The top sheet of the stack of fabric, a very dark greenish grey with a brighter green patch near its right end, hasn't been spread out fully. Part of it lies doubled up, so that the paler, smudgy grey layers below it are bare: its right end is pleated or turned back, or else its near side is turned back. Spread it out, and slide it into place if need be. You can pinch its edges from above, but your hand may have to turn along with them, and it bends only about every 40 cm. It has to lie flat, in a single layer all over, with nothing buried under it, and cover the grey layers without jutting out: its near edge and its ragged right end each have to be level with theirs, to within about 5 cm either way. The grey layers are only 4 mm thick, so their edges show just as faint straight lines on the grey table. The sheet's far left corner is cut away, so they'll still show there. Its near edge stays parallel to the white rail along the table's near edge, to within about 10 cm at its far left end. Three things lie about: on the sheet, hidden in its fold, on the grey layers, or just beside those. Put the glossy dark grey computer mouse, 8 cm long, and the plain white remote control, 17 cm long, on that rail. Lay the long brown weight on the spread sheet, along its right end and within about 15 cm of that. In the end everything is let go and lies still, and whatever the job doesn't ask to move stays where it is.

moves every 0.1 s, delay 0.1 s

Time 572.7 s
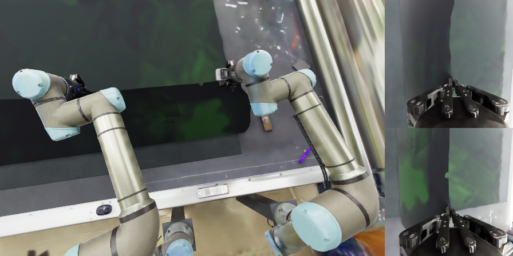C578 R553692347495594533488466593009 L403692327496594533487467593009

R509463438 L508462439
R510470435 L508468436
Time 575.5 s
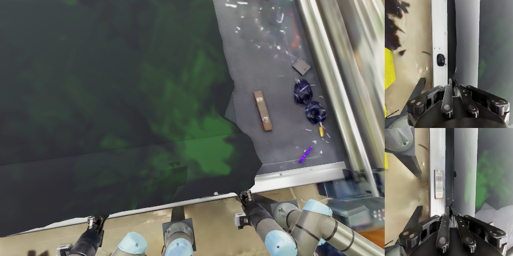C578 R571717215495594534488466593009 L420716195495594533487466593009

R500516500 L500515501
R500529502499500499492 L499528502
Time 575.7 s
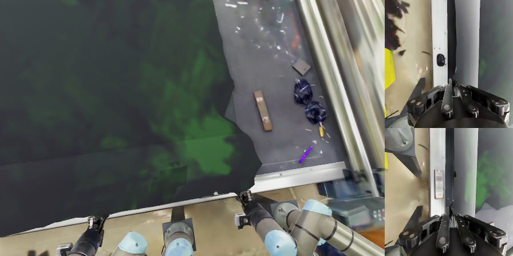C578 R571718215495594534488466593009 L420718195495594533487466593009

R500535503 L499534504498500499490
R499544510497500499492 L498543511
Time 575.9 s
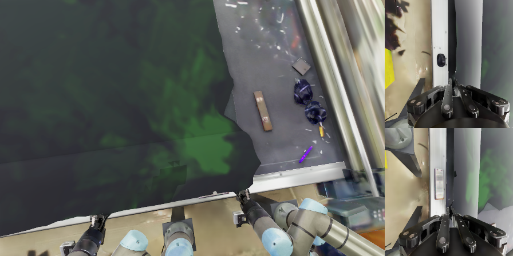C578 R570723216495594533488466593009 L420723195495594533487466593009

R497547516497500500492 L496546517497500499490
R495548526496500499492 L494546526497500500490
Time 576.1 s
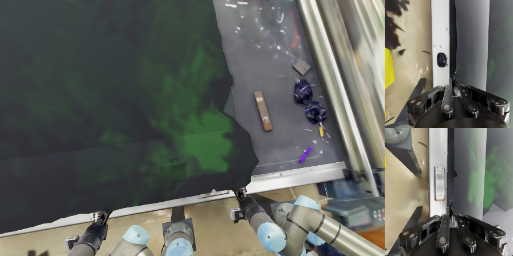C578 R570731217495595532488468594009 L419731197496595532487468594009

R493544531497500499492 L493543532497500500490
R492539538497500499492 L492537539497500500490
